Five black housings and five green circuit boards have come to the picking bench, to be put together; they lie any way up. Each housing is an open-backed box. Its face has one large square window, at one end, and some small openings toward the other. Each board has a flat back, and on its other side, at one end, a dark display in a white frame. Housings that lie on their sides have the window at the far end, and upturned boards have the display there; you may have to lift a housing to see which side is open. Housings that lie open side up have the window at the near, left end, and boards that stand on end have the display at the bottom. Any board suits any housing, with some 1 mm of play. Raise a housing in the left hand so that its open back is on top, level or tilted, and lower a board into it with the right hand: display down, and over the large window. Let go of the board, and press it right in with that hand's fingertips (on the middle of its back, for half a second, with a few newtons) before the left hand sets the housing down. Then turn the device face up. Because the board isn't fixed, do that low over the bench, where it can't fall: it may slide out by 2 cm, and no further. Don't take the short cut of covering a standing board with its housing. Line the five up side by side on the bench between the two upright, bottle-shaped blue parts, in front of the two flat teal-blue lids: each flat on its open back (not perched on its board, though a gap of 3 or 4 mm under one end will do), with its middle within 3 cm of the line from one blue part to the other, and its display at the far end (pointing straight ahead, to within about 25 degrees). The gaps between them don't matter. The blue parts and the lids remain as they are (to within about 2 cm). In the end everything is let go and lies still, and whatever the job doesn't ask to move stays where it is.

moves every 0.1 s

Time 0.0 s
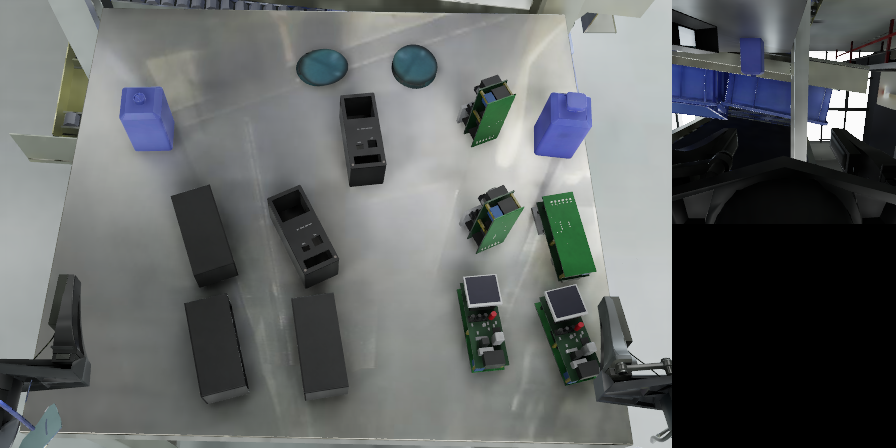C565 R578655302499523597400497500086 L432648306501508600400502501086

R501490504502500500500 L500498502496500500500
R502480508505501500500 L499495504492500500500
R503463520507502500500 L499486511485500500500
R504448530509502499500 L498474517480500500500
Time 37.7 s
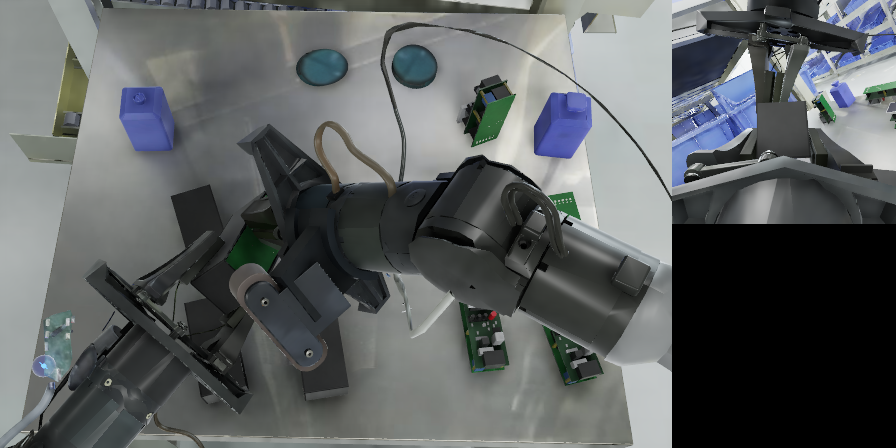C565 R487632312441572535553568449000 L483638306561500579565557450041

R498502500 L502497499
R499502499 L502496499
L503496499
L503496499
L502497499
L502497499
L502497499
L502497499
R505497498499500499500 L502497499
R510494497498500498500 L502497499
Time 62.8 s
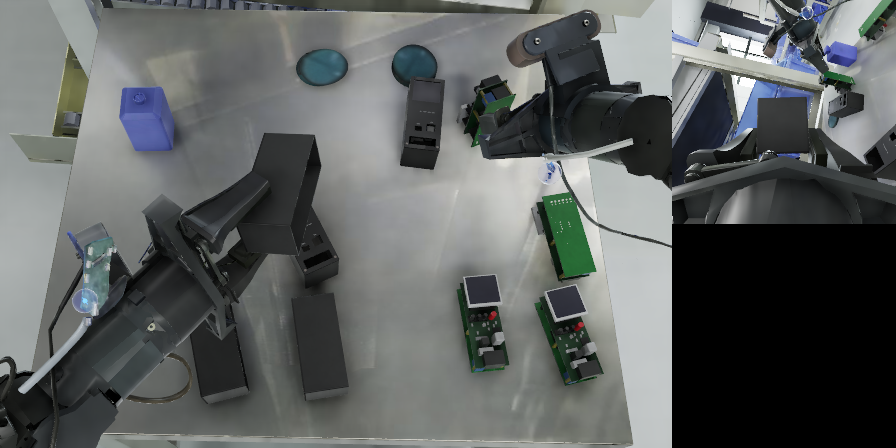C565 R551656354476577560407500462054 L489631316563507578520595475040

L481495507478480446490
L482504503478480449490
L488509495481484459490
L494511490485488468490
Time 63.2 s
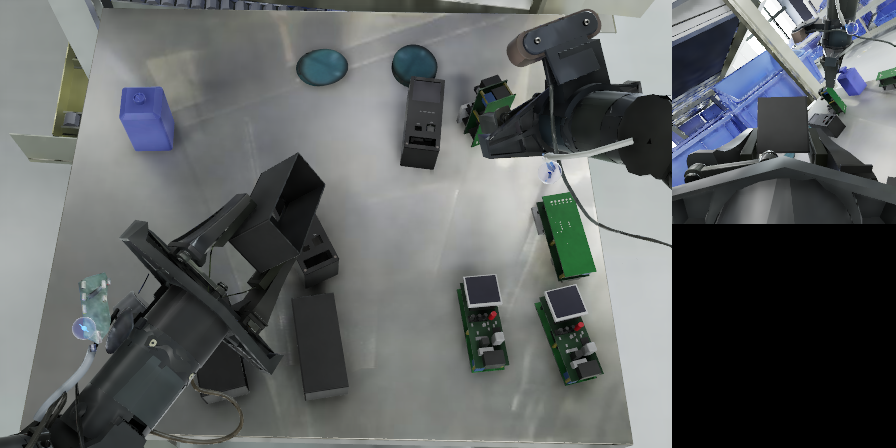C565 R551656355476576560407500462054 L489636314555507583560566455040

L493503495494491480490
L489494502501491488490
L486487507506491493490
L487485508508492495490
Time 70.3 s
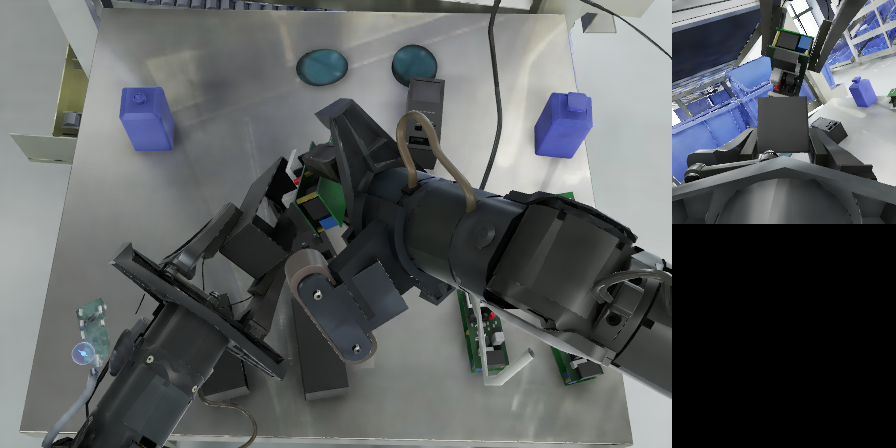C565 R502622316453568557547574451034 L487636312549502587574552457040

R495502499501502504490
R494504499501502503490
R494505498
R495506498
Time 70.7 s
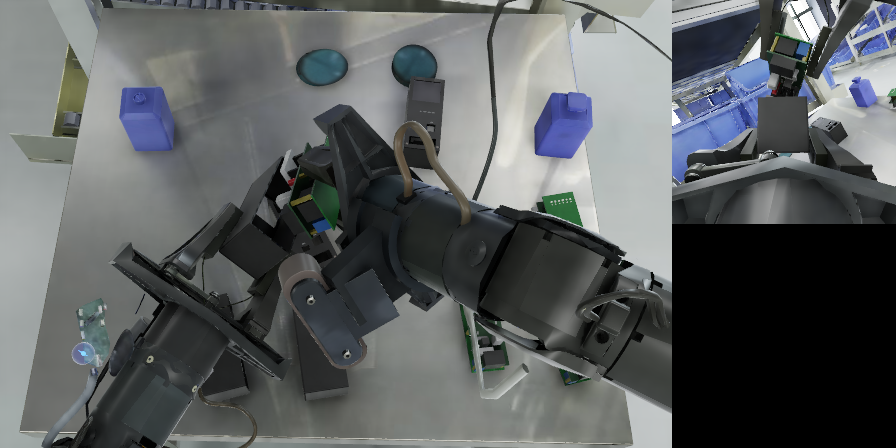C565 R501623315452565558543576451034 L487636312549502587574552457040

R495507499
R496507500
R498507503
R499508506
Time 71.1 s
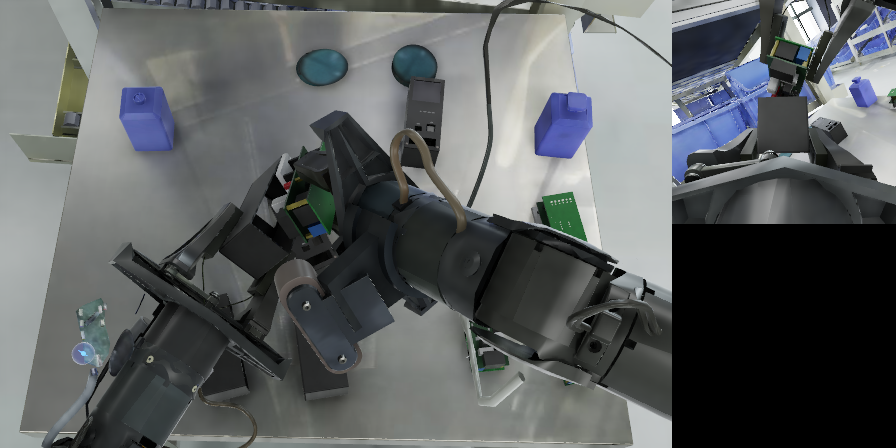C565 R500624315451565559542576451034 L487636312549502587574552457040

R499507506
R501508507500502497490
R502510508501503495490
R501510507503506493490
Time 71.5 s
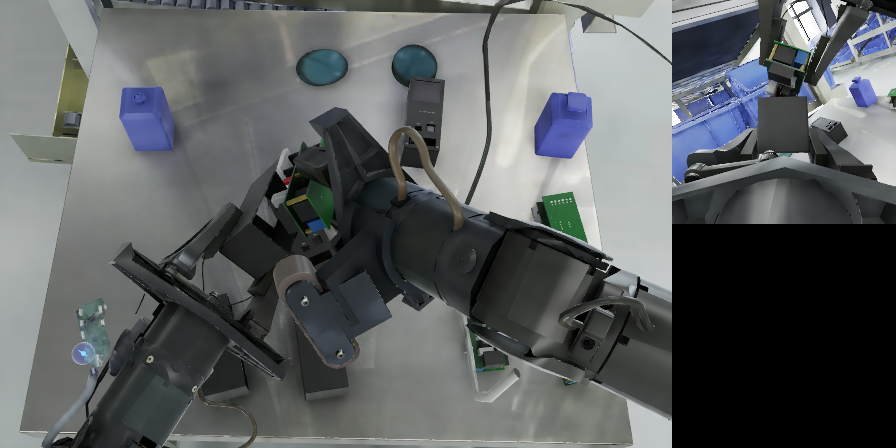C565 R500624317453564560542577452034 L487636312549502587574552457040

R500509504504508492490
R498508500504509492490
R498507499504510492490
R500506500503508494490
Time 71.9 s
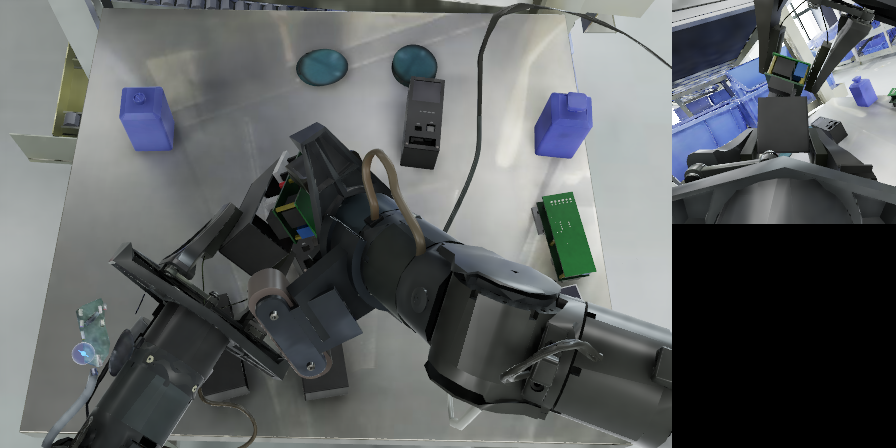C565 R498626316460564566543576452034 L487636312549502587574552457040

R503505500502506495490
R505505498501504495490
R505506498501503495490
R506508497500501493490
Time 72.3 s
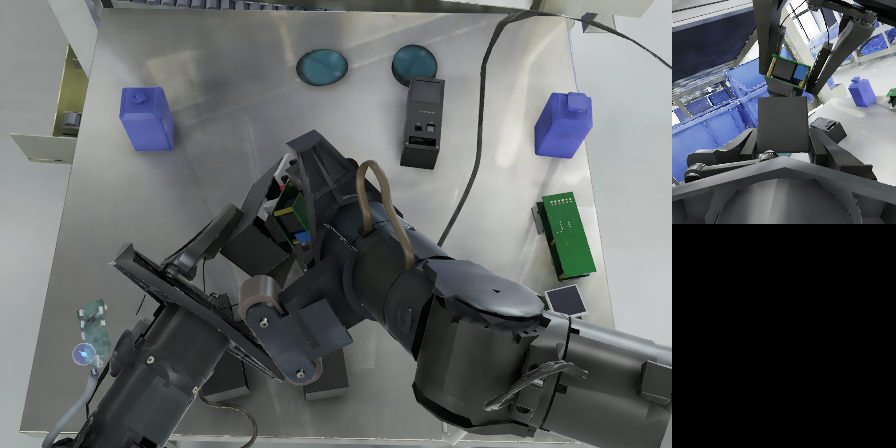C565 R499626315463563568542577452034 L487636312549502587574552457040

R506510495499500492490
R506510496499500492490
R505510497498498489490
R504509497497496486490
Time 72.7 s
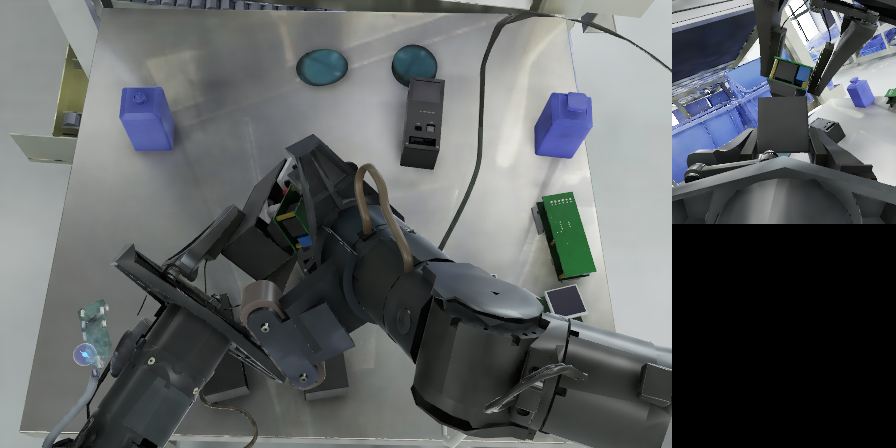C565 R499627314464565567546575452034 L488636312550502587573552457040

R502508499496494483490
R501508500496493482490 L498500501
R499509501495493482490 L498500501
R498510501495492482490
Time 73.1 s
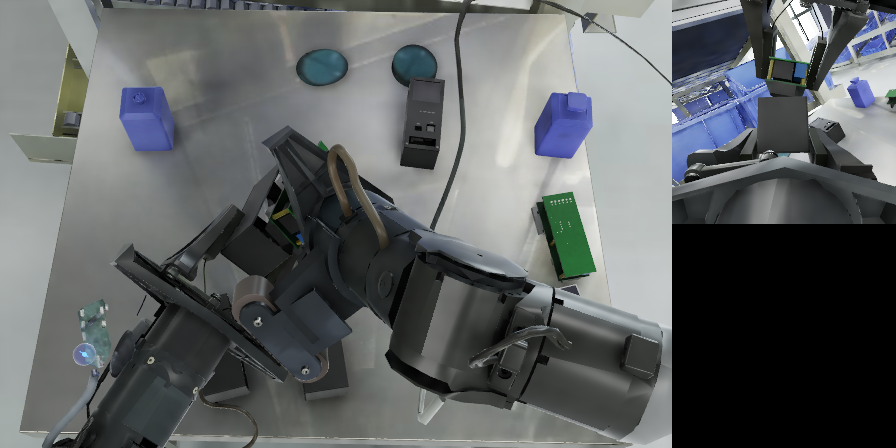C565 R498626315469571563558566453034 L487636312549502587574551457040

R497510501494492483490
R496510501494493484490
R497511499495495488490
R496513498495496490490 L502499499
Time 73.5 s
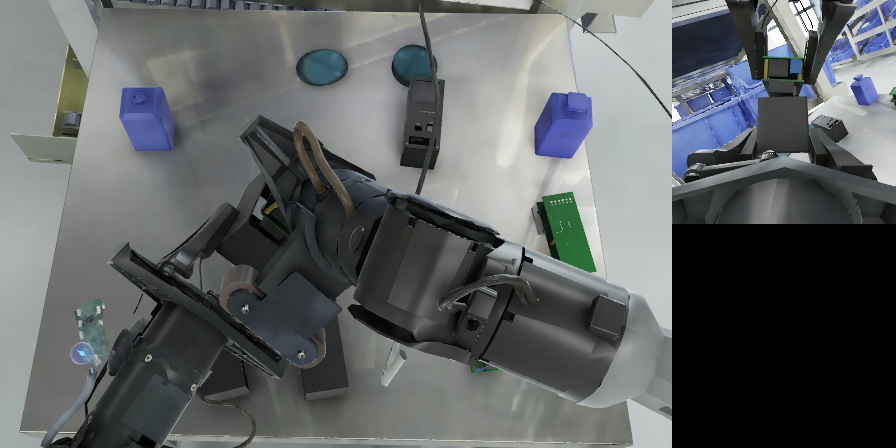C565 R497625317473577558568558455034 L486637313548503588575551458040

R495513498495496492490 L502498499
R493515497496496494490 L502498499
R492516496496497496490 L503497498
R492516495497498496490 L504497498
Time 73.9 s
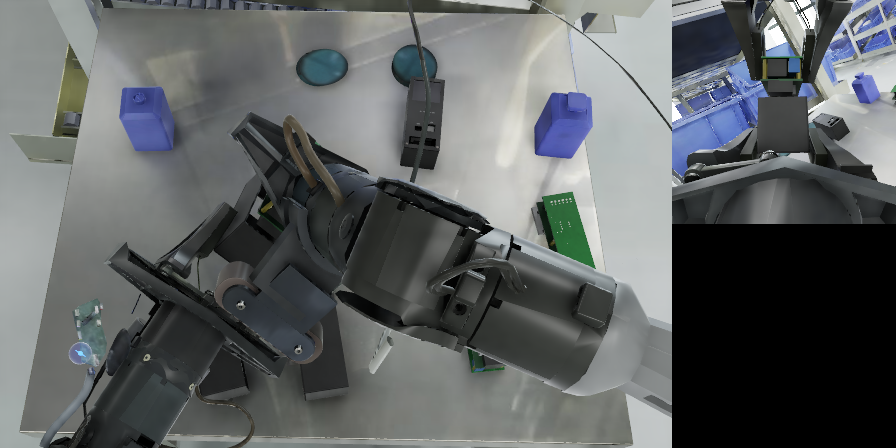C565 R496626317474578557570556455034 L486637313547503588575552458040

R491517494496497498490 L504497498
R490516494496497500490 L504497498
R491516494495497501490 L503497499
R492515494495497502490 L504497498
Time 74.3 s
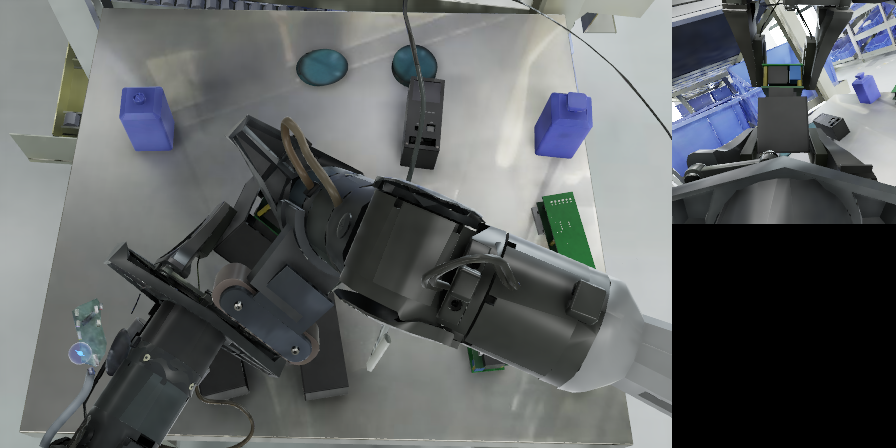C565 R495628316472579555569556455034 L486637313548503588575552458040

R493513494496497501490 L504497498
R497509497497499499490
R498506498 L499503500
R498506498 L499503500
R499506498 L499503500
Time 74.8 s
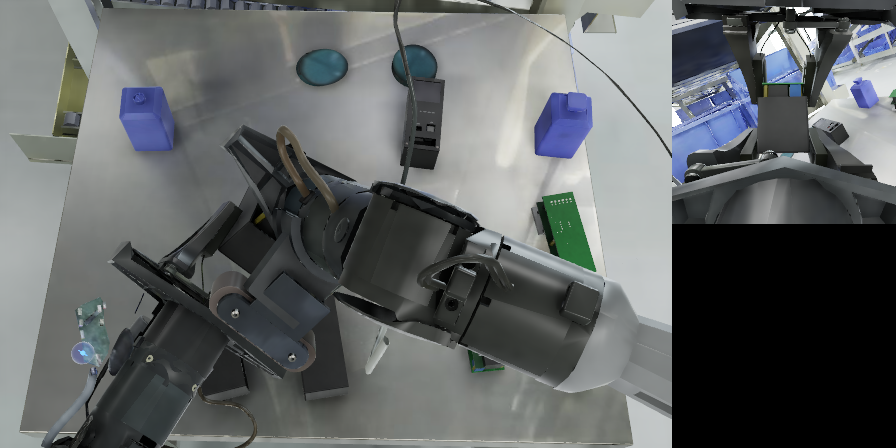C565 R494629316470580553570556455034 L487636313549501587574552458040

R499505499 L499502500
R499505499 L499502500
R499504499
R500502499
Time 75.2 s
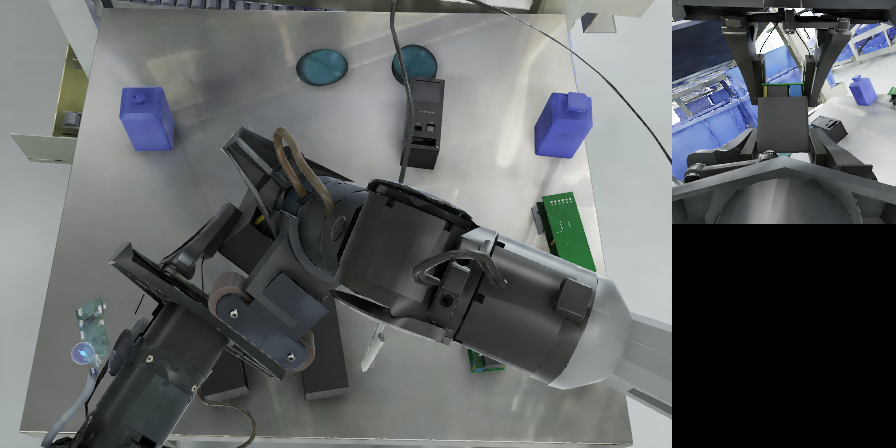C565 R494630316471580552570555454034 L487637312549503587574552457040

hold
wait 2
R500500499500500500515
R500500499500500500515
R500500500500500500513
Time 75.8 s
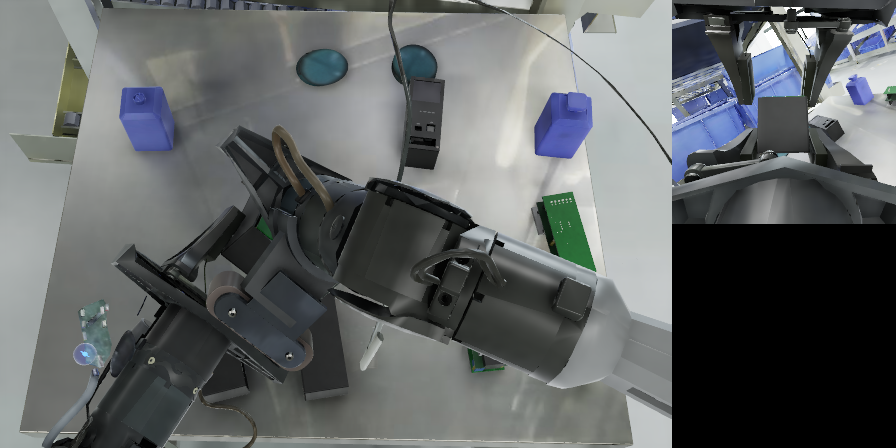C565 R493630316470580552570555455047 L488637312550504587573552456040

R501502499 L498497502
R502502499 L498497502
R501502499 L498497502
R505498500 L498497502
R509495501 L498498502
R514488504 L498498502
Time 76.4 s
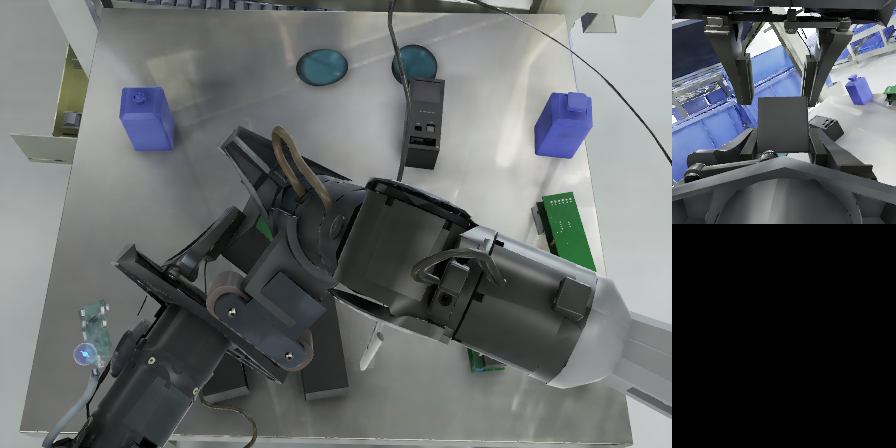C565 R493630316470580552570555455047 L488637312550504587573552456040

R519482506 L498497502
R517483505500500500460 L498498501
R514484505501500500460 L498501501
R510486505502501501467 L499504500
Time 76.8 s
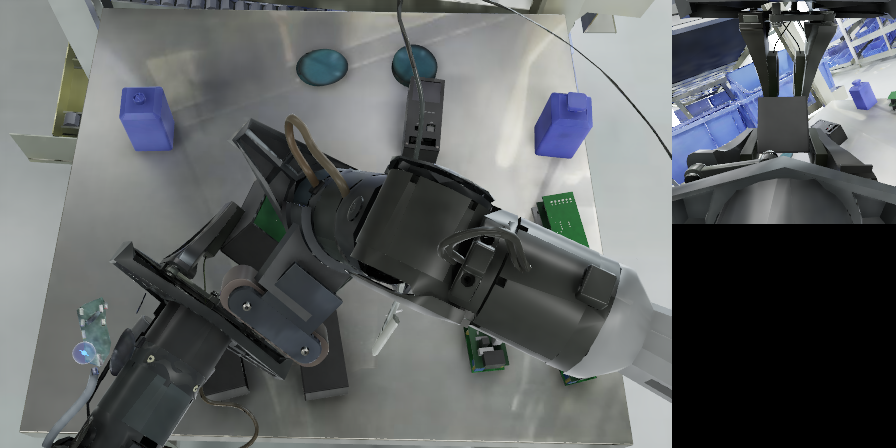C565 R495628315471582549571553454007 L488635312549501587574552457040

R509488505503501501487 L499504500
R508489505503501501500 L499504500
R508489505 L499504500
R507491505 L500504499
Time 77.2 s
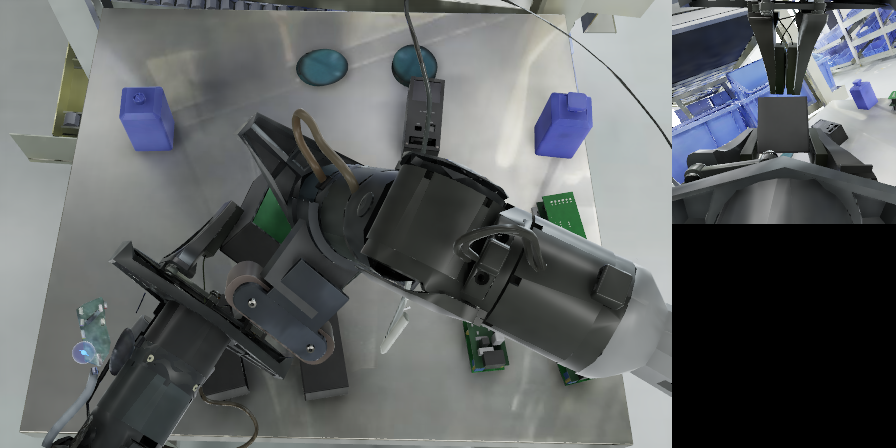C565 R496626316470581550570554454000 L487635312549501587574552458040

R501494509504503505500 L500504499
R495495512506505510500 L500503500
R491501513506507515500 L500503500
R488506512505508518500 L500502500
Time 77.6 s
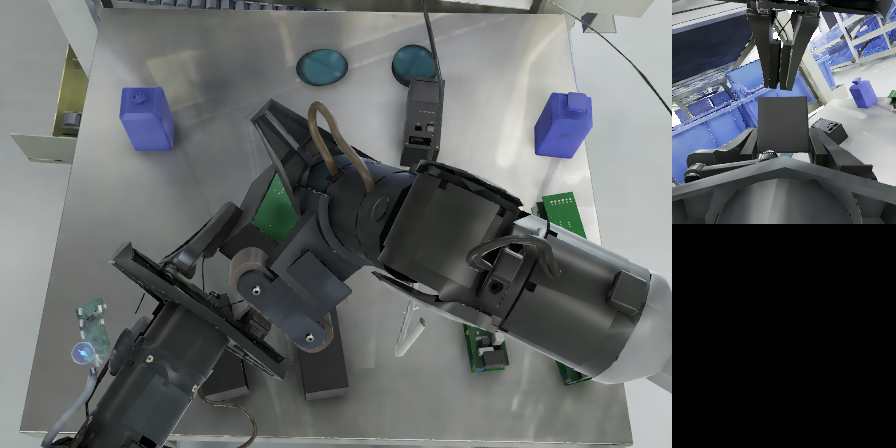C565 R496626319466576556563563454000 L487636312549502587574552458040

R489509507503507513500 L500502500
R490509503502505509500
R492506500501502505500
R492506498
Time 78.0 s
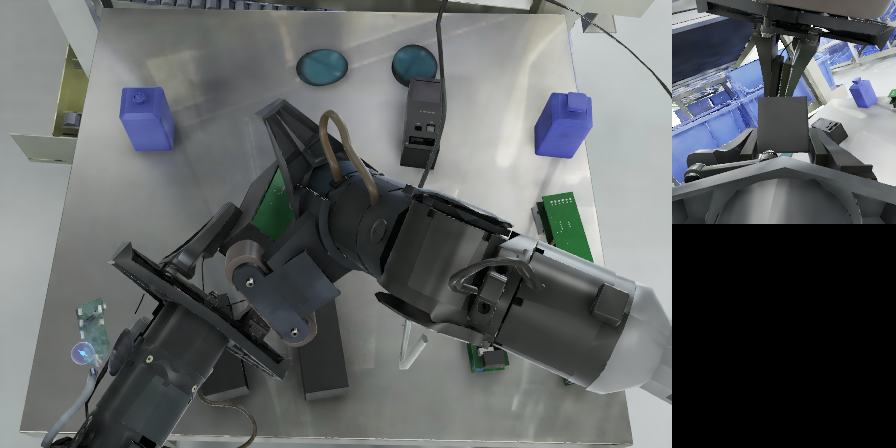C565 R495629321464571560554568451000 L487636312549502587574552458040

R491506496
R490507496
R489508496500499501500
R489510496
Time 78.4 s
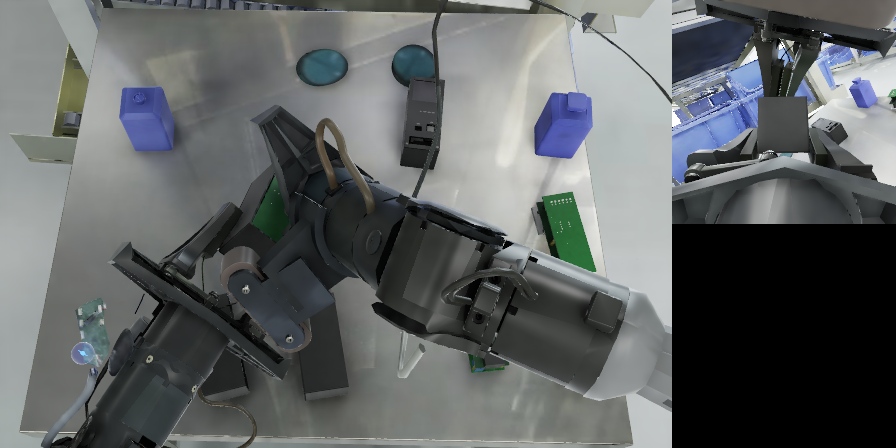C565 R494629320463571560553569451000 L487636312549502587574552457040

R490510496
R492509497
R492508497
R492507497
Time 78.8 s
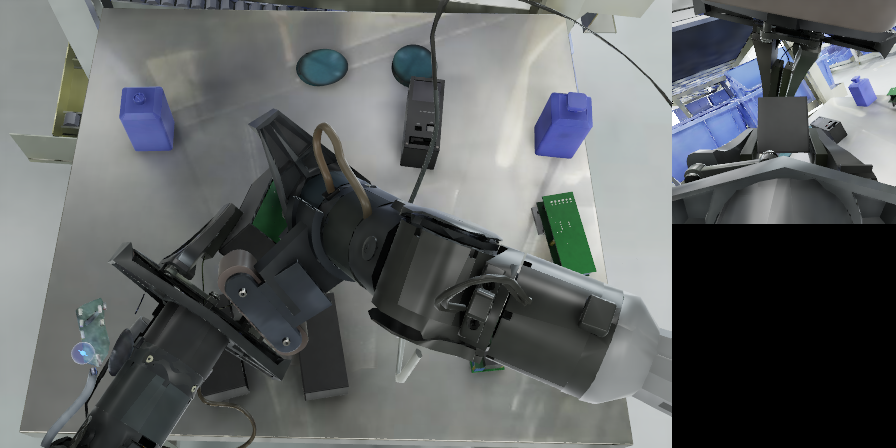C565 R494630320463571560553569451000 L487636312549502587574552457040

R492507498
R492507498
R493506497
R495505498
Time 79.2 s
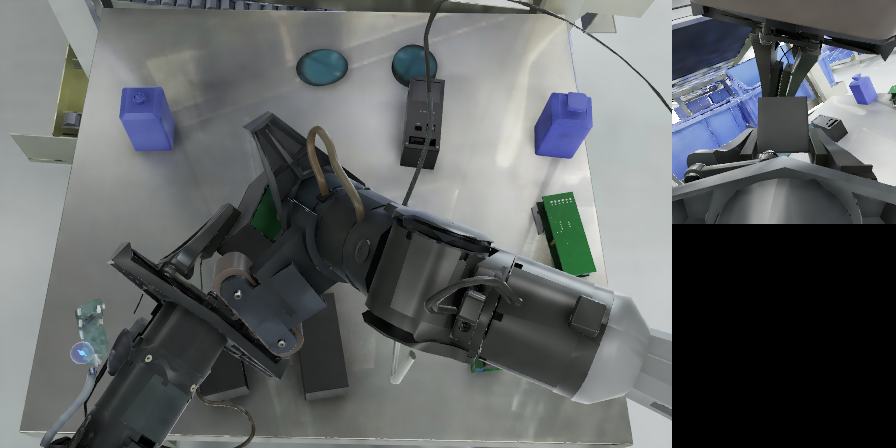C565 R493631320463570561553570452000 L487637313548503587574552457040

R497504498 L502497499
R497503498 L502497499
R498503498 L502497499
R498502498 L502497499
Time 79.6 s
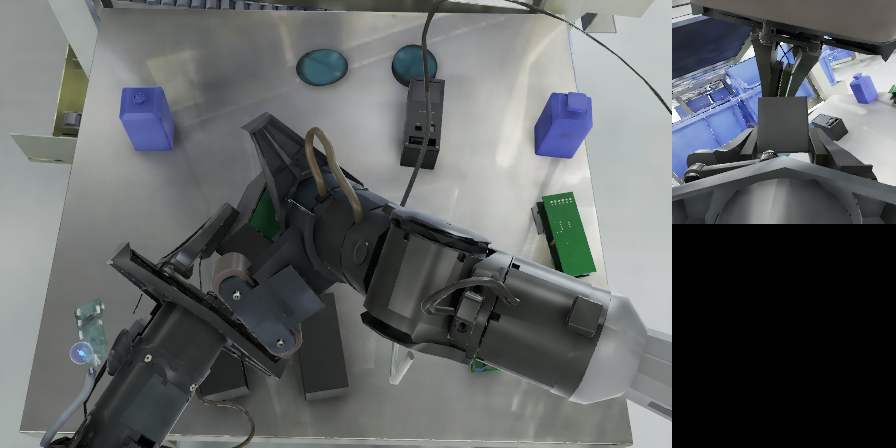C565 R493631320463570561553570452000 L486637313548504588574552457040

R499502498 L502497499
R499502498 L502497499
R499502498 L502497499
R499502498 L502497499
R499501498 L502497499
R503497497498500500500 L502497499
R507493496 L502497500
R513483498495504504514 L501497500
R519473501493507509510 L501497500
R522469515489517520521 L509500503498501501490
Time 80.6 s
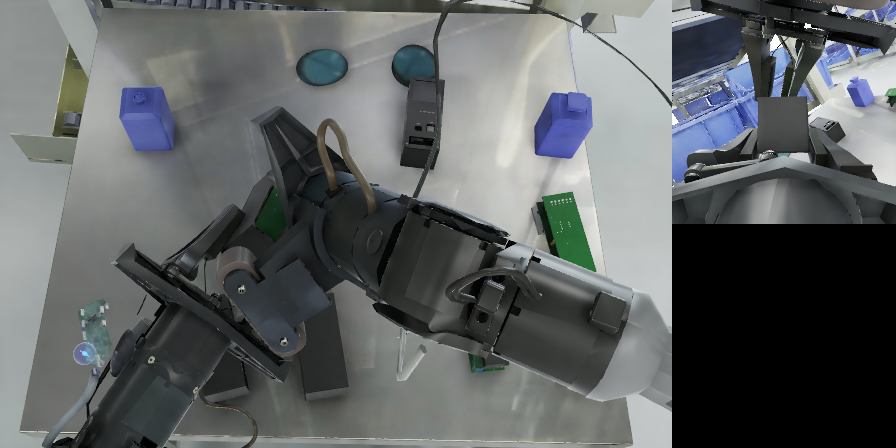C565 R494629319461572558550569448011 L488636312550503587573552457040

R524470529486525529514 L517505506495502502490
R527469544484534538522 L533512515490504505490
R528468551484538543515 L547518522486505507490
R531465553485539546522 L556520528483507508490
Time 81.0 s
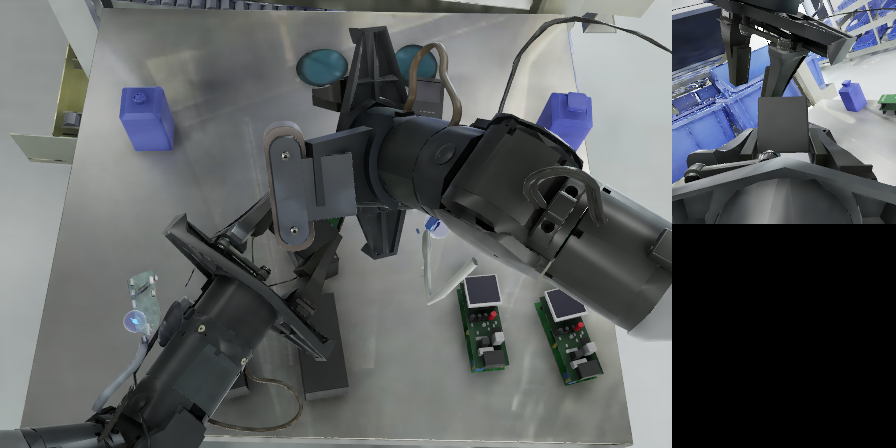C565 R503625332460569560499566425042 L499636318550509586573549452040

R533463552486538548516 L560519532483509508490
R534456552490537551511 L565520530483514510490
R530449548492536555500 L570522527484519512490
R529441544496535557500 L572524524485524515490
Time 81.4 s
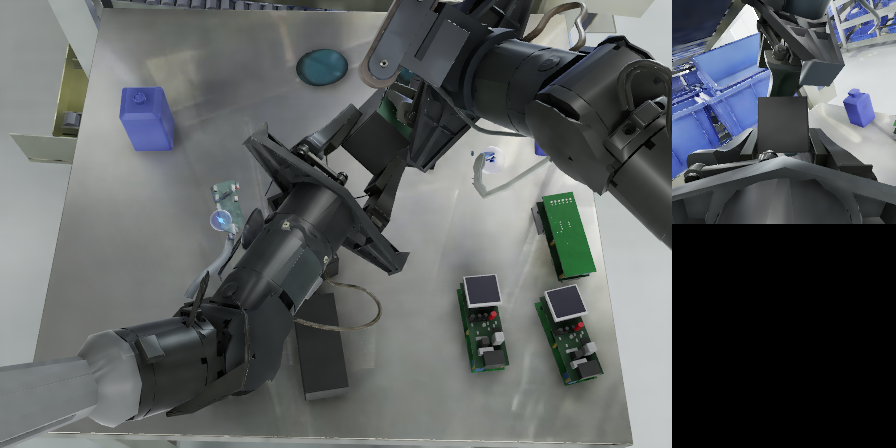C565 R524624350469566569443545431055 L514634337550517585573545448040

R528435541500534559500 L574526521486528519490
R522436533504529554500 L570528516488531523490
R529447528504525543500 L554516521494527523490
R533463519503518524500 L527500532501519520490
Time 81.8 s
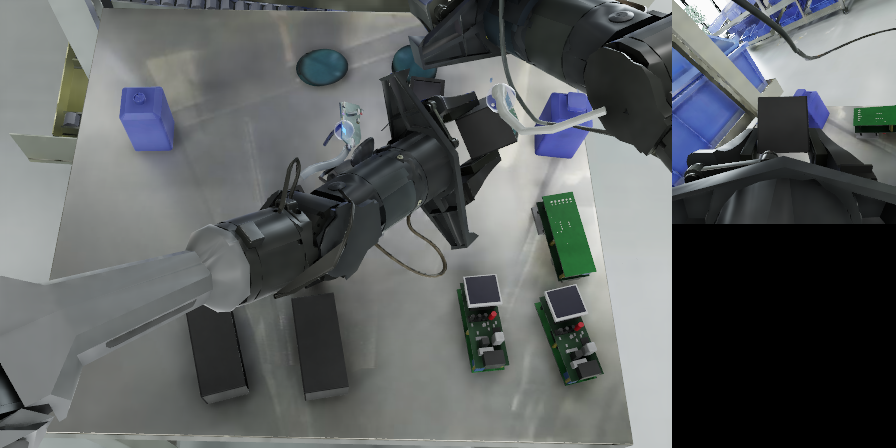C565 R529615360465551579410506456056 L538644344567539562538554425040

R523469510505510513500 L514493533505516519490
R512472504506504507500 L509497525508515520490
R509472503507502505500 L506502519509514521490
R509472503507502505500 L505505513510514522490
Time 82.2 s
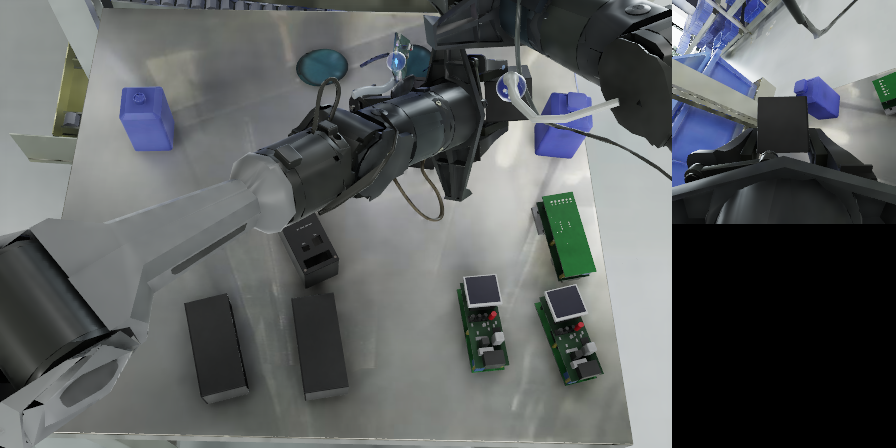C565 R531614362466550580408500461056 L544649355567550555507570429040

R509472502507502504500 L503506510510513521490
R507476501507502503500 L500502508509510517490
R504483500505501502500 L498498506507508513490
R502491500 L495489502503504506490
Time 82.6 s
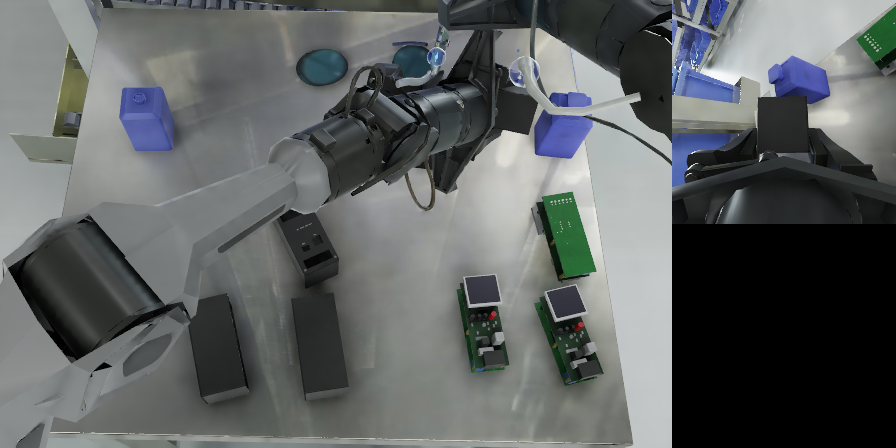C565 R533608362466544583408499462056 L547658359562558553480577439040

R502497501 L494481499
L492476497498499497490
L492474496498498496490
L492474496497498496490
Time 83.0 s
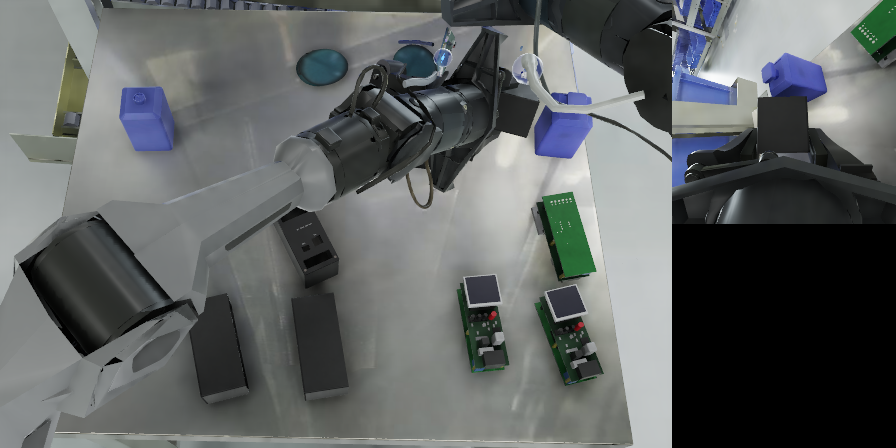C565 R533607362466544583407499462056 L547659359561559552477577440040

L492474496497498495490
L493475497498498495490
L495478497499498495490
L496487498
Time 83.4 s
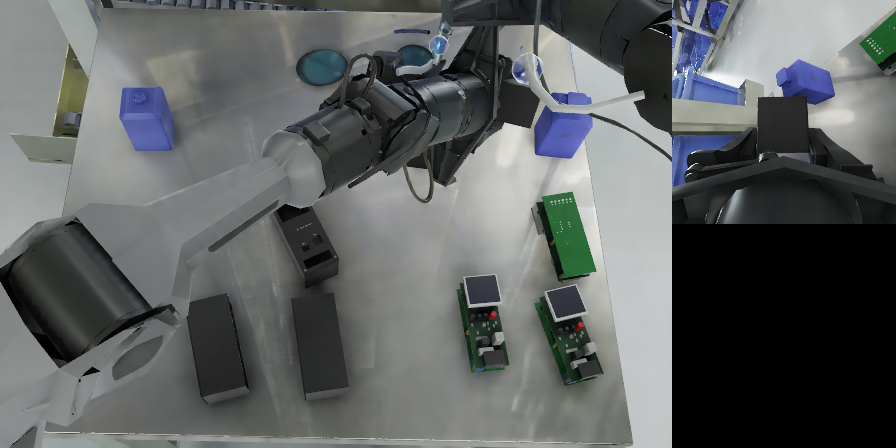C565 R533607362466544583407499462056 L546652358563557553480577440040

L498498499
L499504499
L500504499
L500503500
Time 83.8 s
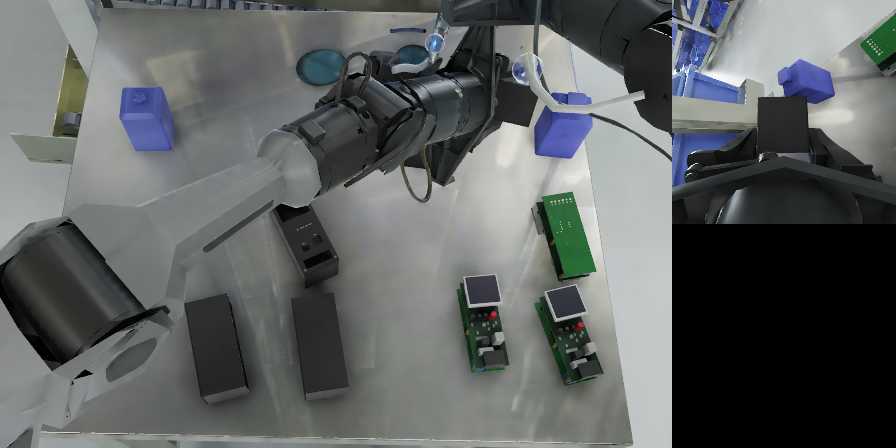C565 R533607362466544583407499462056 L546652358563558552481577438040

hold
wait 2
L500507501500501502490
L501513501500502504490
L501519502501503506490
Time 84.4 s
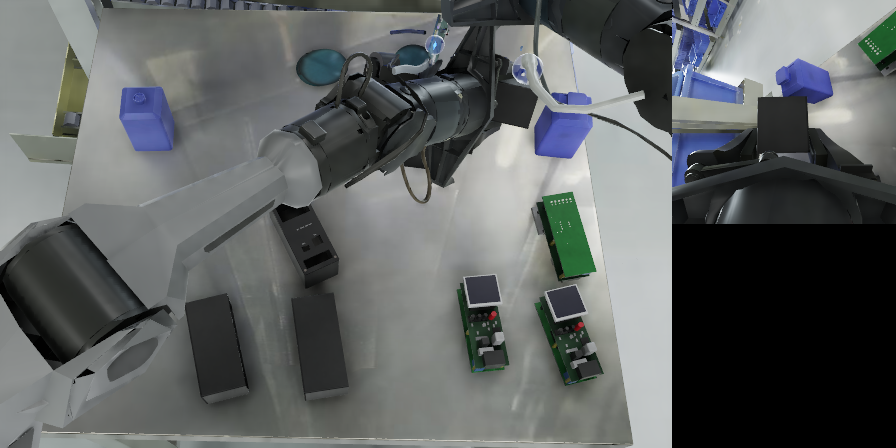C565 R533607362466544583407500462056 L546653358563558552481576438040

L501523502502504508490
L501523503503505510490
L501522503505506512490
L501520504508508515490
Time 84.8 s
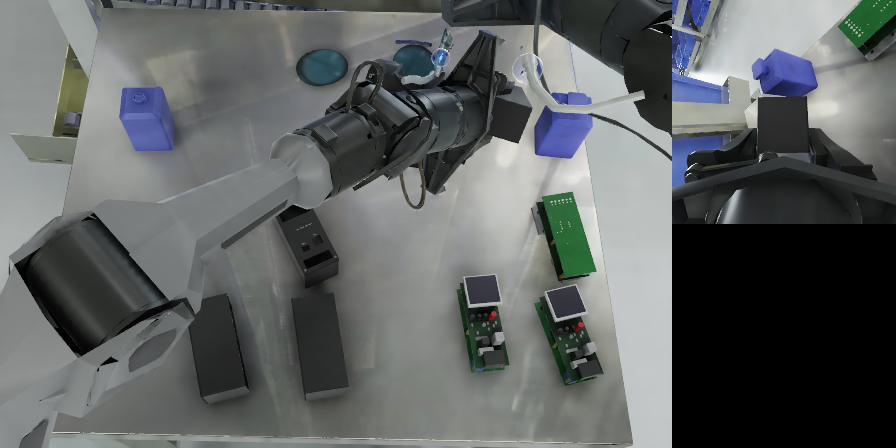C565 R533607362466544583407500462056 L546661359559563550471575440040

L501518505510510517490
L501515505512512519490
L503513503514514521490
L503511502515515522490
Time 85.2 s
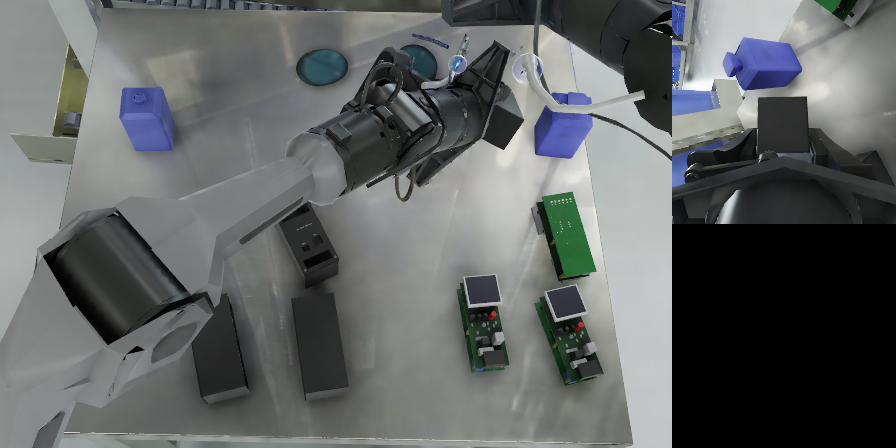C565 R533607362466544583407500462056 L545666361553568552452574453040

L504509501515515523490
L502507501515515523490
L500508502515514524490
L498508502515514525490
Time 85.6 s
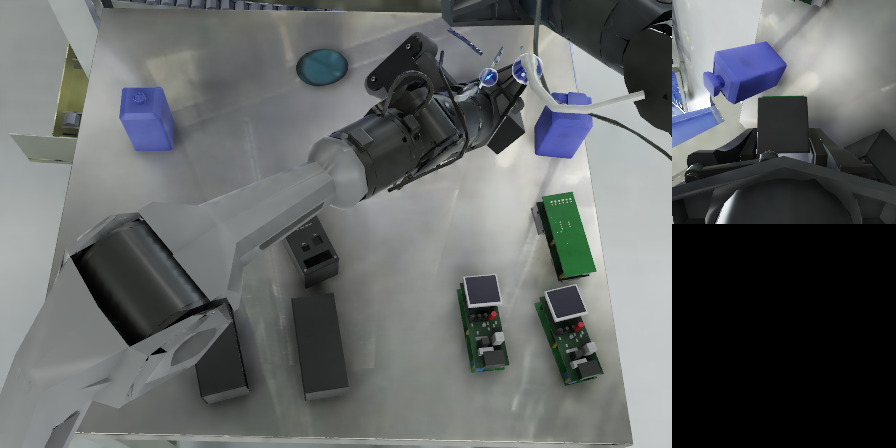C565 R533607362466544583407500462056 L546666362547570555432568472040

L496508502515513525490
L494508502515512526490
L493507502515511527490
L492507501515510528490
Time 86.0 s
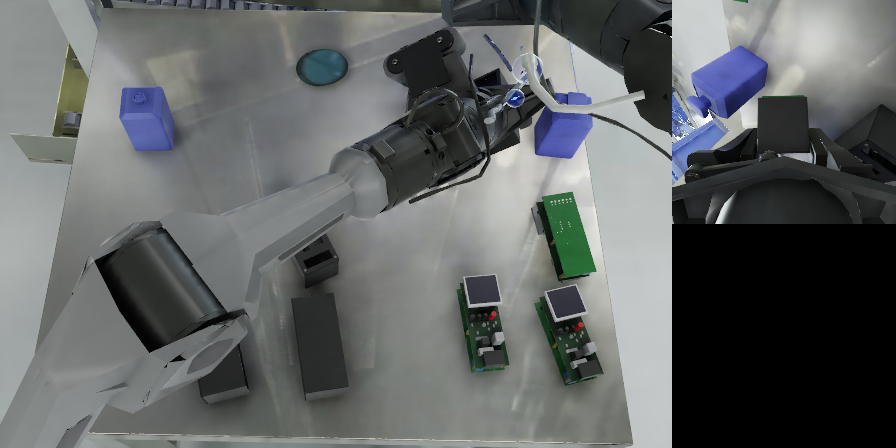C565 R533607362466544583407500462056 L546667362539570560416554491040

L491507501515510528490
L490506500515509528490
L490506499515508529490
L490506498516506529490
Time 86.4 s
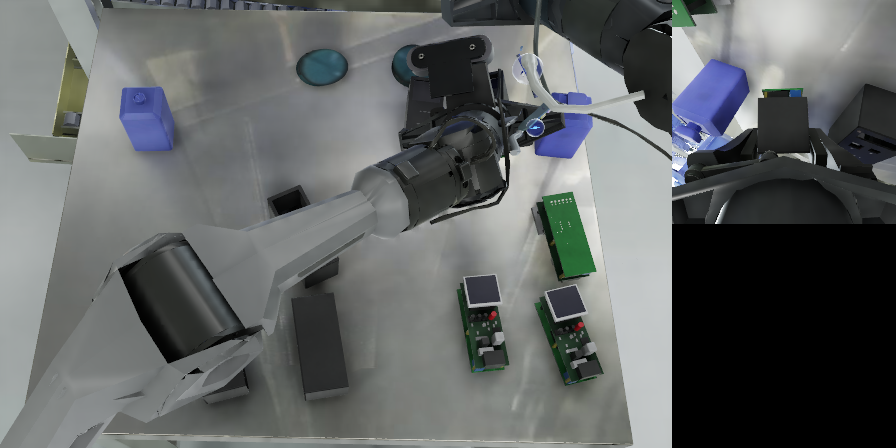C565 R533607362466544583407500462056 L546668362529569566406533507040

L489505498517505529490
L487506499518502529490
L485507500519499528490
L486507502520496522490
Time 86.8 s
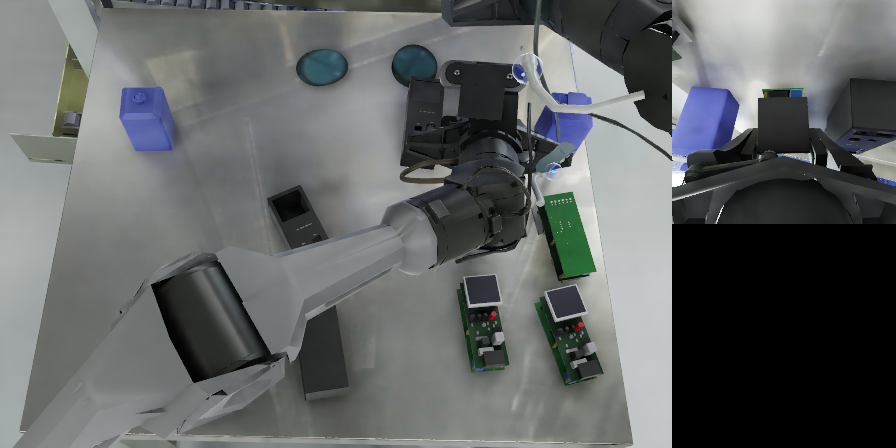C565 R533607362466544583407500462056 L546670360519563576402510517040

L487506505520494517490
L487508506516494512490
L488511506512494509490
L489511505507495507490
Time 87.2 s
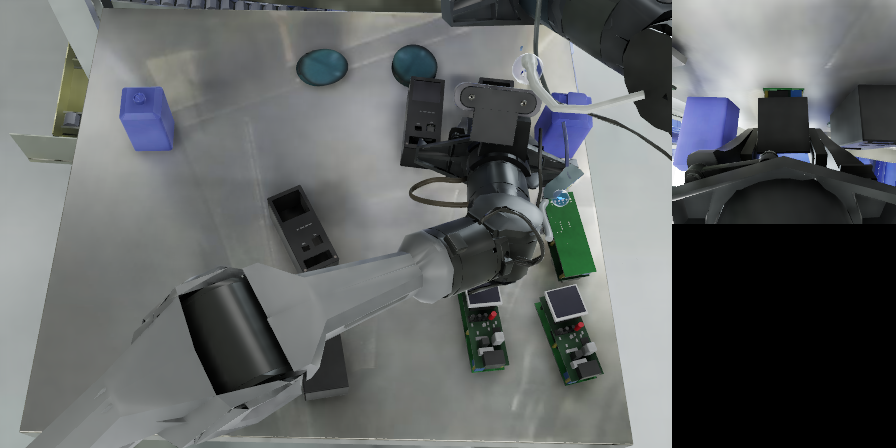C565 R533607362466544583407500462056 L548672360517554582402505517040

L491512503503496506490
L490511503502497507490
L489509503502497508490
L487509503503496508490
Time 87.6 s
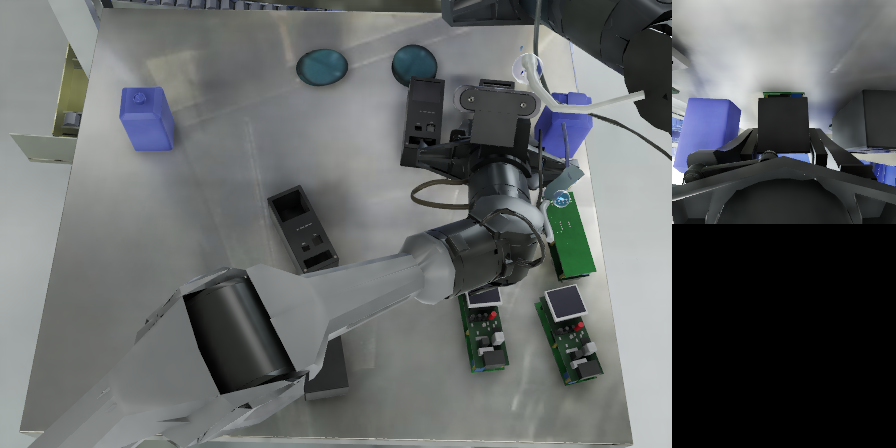C565 R533607362466544583407500462056 L548673360517554582402506516040

L487509503503496508490
L487509503503496509490
L487509503503497509490
L489508503503497508490
